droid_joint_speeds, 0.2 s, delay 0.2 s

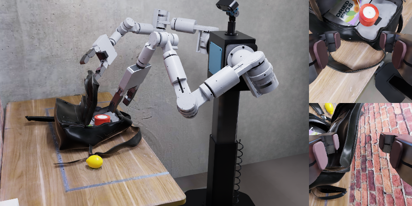R joints 6 59 6 -68 -50 -38 68, 787 -61 357, 45 83 -34, 46 11 88, 101. L joints -148 -85 132 -106 -45 107 -22, 633 133 211, 38 -37 -85, -70 -72 0, 101. Torso joints 321. Base. Head 14 42. Camera 698 1945 887, -13 -93 -34, -99 14 0

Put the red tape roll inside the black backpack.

[0.00, 0.00, 0.00, 0.00, 0.00, 0.00, 0.00, 0.00, 0.04, 0.36, -0.40, -0.17, -0.38, 0.16, 0.28, 0.01, 0.000, 0.000, 0.000, 0.00, 0.00, 0.00]
